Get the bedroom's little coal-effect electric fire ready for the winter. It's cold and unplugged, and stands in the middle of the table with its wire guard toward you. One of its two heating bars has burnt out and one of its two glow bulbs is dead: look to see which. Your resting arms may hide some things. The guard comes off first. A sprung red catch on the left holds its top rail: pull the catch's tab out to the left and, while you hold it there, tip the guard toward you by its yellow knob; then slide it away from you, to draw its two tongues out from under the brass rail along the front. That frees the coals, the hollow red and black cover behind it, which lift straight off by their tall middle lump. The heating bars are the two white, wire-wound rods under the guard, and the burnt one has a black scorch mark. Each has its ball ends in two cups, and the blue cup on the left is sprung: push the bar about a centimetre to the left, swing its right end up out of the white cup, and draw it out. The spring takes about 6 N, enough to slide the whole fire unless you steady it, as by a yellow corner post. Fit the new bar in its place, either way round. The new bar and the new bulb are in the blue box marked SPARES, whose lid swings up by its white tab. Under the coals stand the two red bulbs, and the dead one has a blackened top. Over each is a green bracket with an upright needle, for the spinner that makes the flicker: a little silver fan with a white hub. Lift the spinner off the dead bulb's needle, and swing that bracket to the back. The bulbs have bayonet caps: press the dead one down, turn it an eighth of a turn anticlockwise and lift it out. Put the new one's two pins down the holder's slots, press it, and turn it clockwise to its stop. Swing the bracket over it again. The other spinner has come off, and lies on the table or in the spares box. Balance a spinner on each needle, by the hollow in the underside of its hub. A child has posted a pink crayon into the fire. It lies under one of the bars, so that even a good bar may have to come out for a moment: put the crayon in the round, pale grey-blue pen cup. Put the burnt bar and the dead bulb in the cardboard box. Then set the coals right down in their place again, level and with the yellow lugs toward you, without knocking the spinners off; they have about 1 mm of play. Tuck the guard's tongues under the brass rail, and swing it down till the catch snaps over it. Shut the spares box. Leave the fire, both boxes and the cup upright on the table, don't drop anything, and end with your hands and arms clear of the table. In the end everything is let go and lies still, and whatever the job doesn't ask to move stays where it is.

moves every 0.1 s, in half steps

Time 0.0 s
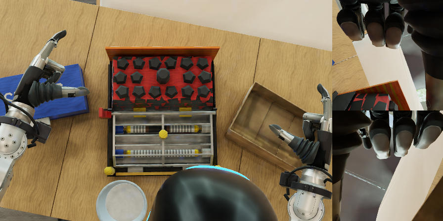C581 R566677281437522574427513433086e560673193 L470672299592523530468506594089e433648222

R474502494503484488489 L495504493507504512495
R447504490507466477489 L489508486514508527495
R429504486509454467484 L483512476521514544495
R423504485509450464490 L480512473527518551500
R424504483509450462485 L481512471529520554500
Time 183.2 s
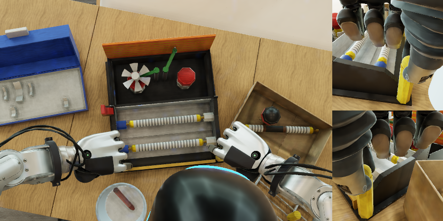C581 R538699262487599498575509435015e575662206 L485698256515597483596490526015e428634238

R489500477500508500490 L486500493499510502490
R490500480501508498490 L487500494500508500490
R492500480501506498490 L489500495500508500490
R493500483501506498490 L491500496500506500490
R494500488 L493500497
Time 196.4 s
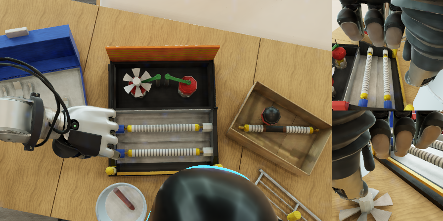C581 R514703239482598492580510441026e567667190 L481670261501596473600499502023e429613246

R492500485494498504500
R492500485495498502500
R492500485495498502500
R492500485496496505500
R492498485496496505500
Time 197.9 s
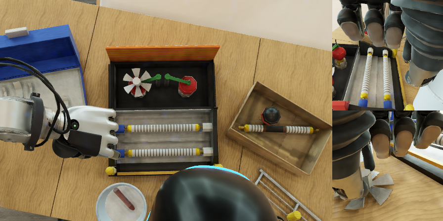C581 R515709238481598489581509443026e566668191 L481670261501596473600499502023e429613246

R492500485496498503500
R492500485496498503500
R493500488
R492500485495496502500
R492500485495496502500
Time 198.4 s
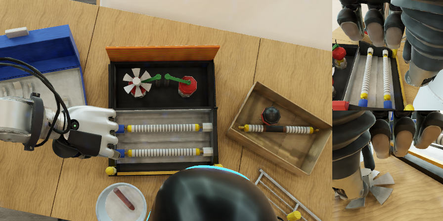C581 R515709238481598489582509443026e566668191 L481670261501596473600499502023e429613246

R492500485495498502500
R490500484494498504500
R492498485496498505500
R490498484496496505500
R492498485496498505500
R492498485494498504500
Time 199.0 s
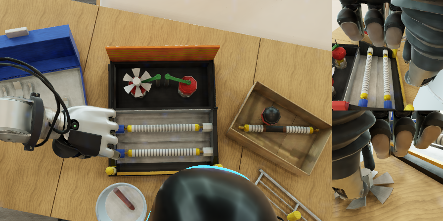C581 R515709238481598489582510443026e566668191 L481670261501596473600499502023e429613246

R492500485494498504500
R491500487495498502500
R492500485
R492500485496498503500
R492498485496496505500
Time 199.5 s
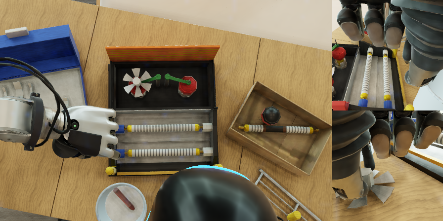C581 R515709238481598489582509443026e566668191 L481670261501596473600499502023e429613246

R491498487496496505500
R491500487496498503500
R492500485494498504500
R492500485494498504500
R492500485495496502500
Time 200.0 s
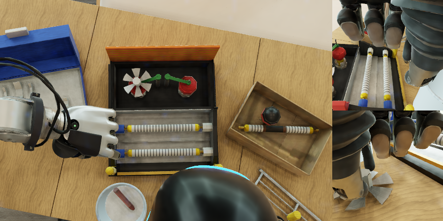C581 R515709238481598489582510443026e566668191 L481670261501596473600499502023e429613246

R492500485495498502500
R492500485496498503500
R492498485496498505500
R492498485496496505500
R492498485496496505500
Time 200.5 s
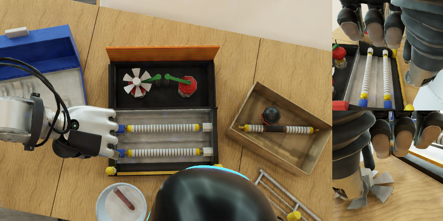C581 R515709238481598489582509443026e566668191 L481670261501596473600499502023e429613246

R492498485496498503500
R492500485495498502500
R492500485
R490500484494496504500
R489500481494496504500
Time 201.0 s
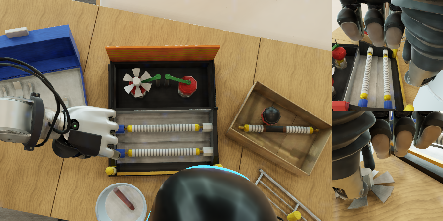C581 R515709238481598489582509443026e566668191 L481670261501596473600499502023e429613246

R489500481494496504500
R489500481494498504500
R491498482494498504495
R490498484494498504495
R490498484496496505492
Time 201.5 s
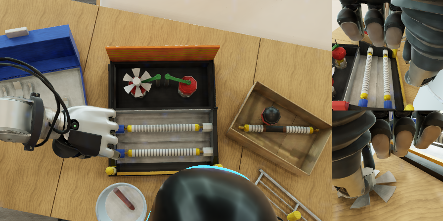C581 R514710237481598488582509443020e566668191 L481670261501596473600499502023e429613246

R490498484496498505492
R492498485496498505493
R492500485494498504495
R491498487496498503495
R491500487496498503495
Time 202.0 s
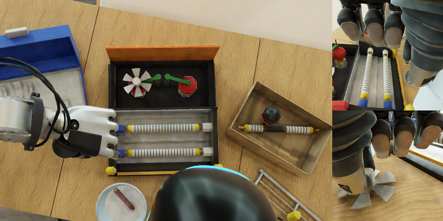C581 R514709237481597488582509443014e566668191 L481670261501596473600499502023e429613246

R492500485494498504495
R494482486494496504506
R494464486494496504500
R502434492
R508416497
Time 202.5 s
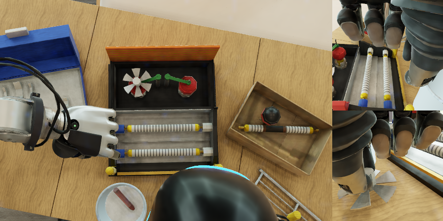C581 R516703238482598487582508444014e568666192 L481670261501596473600499502023e429613246

R504436495
R495466491497500505500
R493490488496500505500
R493496488
R494498488
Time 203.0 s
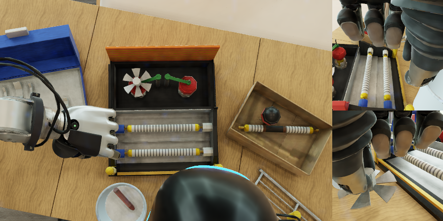C581 R517697238481597488582509443014e570664192 L481670261501596473600499502023e429613246

R493498488496498503500
R493500488496498503500
R493500488496498503500
R494500488495498502500
R493500488494498504500
R493500488494496504500
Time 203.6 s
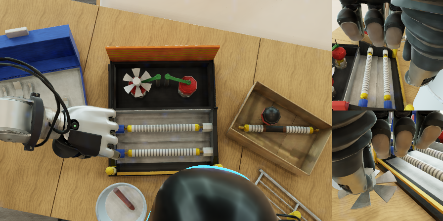C581 R517697239481597489582509443014e570664192 L481670261501596473600499502022e429613246

R494500486494496504500
R494500486494498504500
R494500486495498502500
R494500486
R493500488
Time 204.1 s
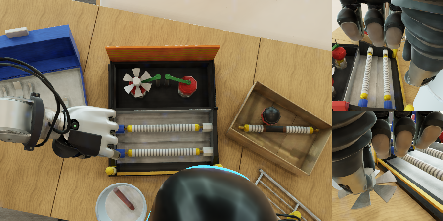C581 R517697238481597488582509443013e571664192 L481670261501596473600499502022e429613246

R493500488
R494500488
R493500488496498503500
R493500488496498503500
R497478530495506511500
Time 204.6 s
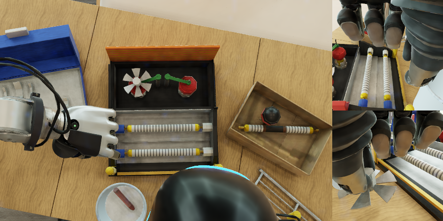C581 R517697238481597488582509443013e570664192 L481670261501596473600499502022e429613246

R501454572496514518500
R503442599493520523500
R503446599490522524500
R505454605489526517500
R505460609488530512500
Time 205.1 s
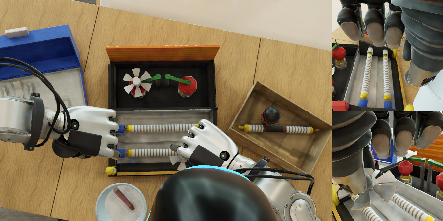C581 R518683265467594497569522431013e570668210 L481670261501596473600499502022e429613246

R507472614487534500500
R508480617486536493500
R511490619483538485500
R514496622481540480500
R514512596483534481500
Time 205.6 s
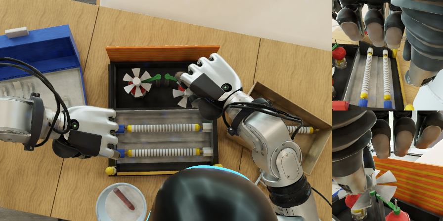C581 R519676292471596500549514414013e562668231 L481670261501596473600499502022e429613246

R512526566486526484500
R512538530490514488500
R506536514496506494500
R503524504
R499510502
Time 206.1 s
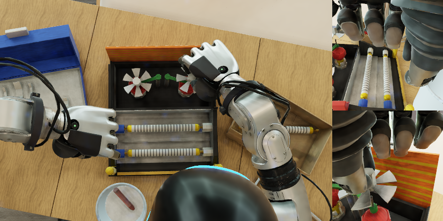C581 R521682298477597496541507409013e559667236 L481670261501596473600499502022e429613246

hold
hold
hold
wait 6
R500504500
R500510500498498499500
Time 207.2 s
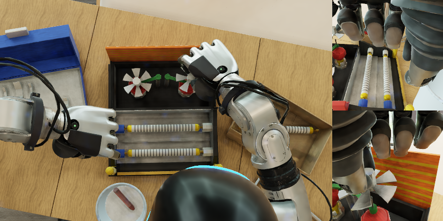C581 R521682298477597497542507410013e559667236 L481670261501596473600499502022e429613246

R500514500
R501518498
R500516500
R501520498
R501522498
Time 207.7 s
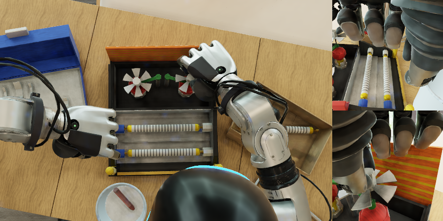C581 R521685298478597497543507410013e559668236 L481670261501596473600499502022e429613246

R501522498
R501520498
R501520498
R501516498
R502510496
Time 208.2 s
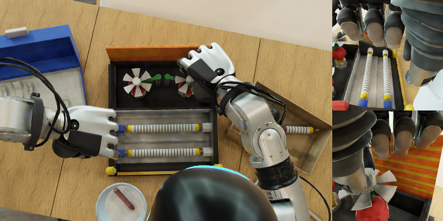C581 R521688299478597497543507410013e559668235 L481670261501596473600499502022e429613246

R502506496496500498514
R502506496496500498513
R501506498498500499506
R501504498
hold
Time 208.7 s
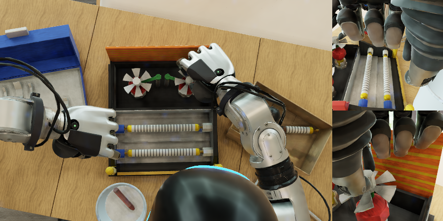C581 R521688298478598496543506410018e559668235 L481670261501596473600499502022e429613246

hold
hold
hold
hold
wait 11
R500486500 L485504504508478497500
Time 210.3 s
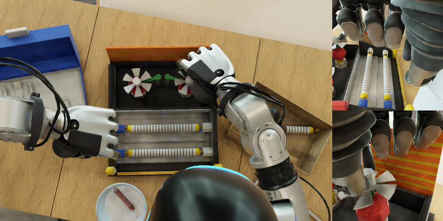C581 R521688298478598496543506410019e559668235 L481670261502596473600499504022e429612245

R500472500 L471506508515458492500
R505456494497498501500 L464506516525446490500
R510444489496494505500 L475502524529448485500
R542434460484480510500 L474502525531448486506
R570428434476466517500 L471502524531446486506
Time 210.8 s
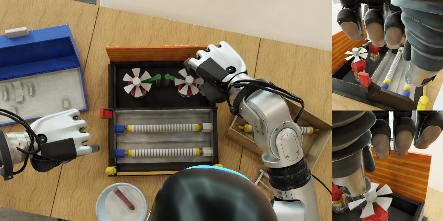C581 R526679294478597489548501412019e563665235 L473672263516598490590490541022e428602238

R589436412482460524500 L465504521528442487505
R589444408491460531500 L463508517526442488500
R595460404508466537500 L459510516523442489505
R601470402522472542500 L457512510521442488500
R584478423526482537500 L454512507520442490505
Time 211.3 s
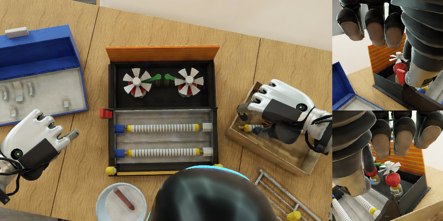C581 R547673274462590478567510426019e575658223 L465674267525595517563471572027e426604233

R563476448528488529500 L453514506518442491505
R533482478518494518500 L452512503514442494505
R518490491509500509500 L450514502512442493500
R505494498 L447512499510444494505
R504496497 L445512498508444493500
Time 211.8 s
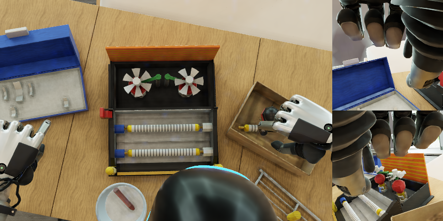C581 R553671269454588485568523431019e577658220 L456676269520591537528458587031e422615224

R504496500 L441508498503444495500
R504498500 L438506499501442494500
R504498500 L434506499496442494500
R504498500 L430504497493442492500
R504498500 L424502496487444489500
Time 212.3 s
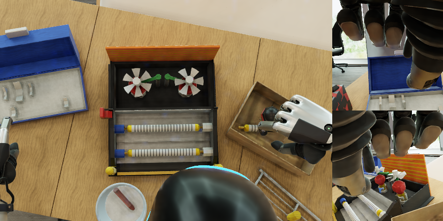C581 R553670269454588485568524431019e577658220 L442677270506590543485458590032e422621216

R504498500 L420502495483444489500
R504498500 L418500496479444488500
R504498500 L416500495477442487500
R504498500 L414500494477442487500
L411500495477442489500
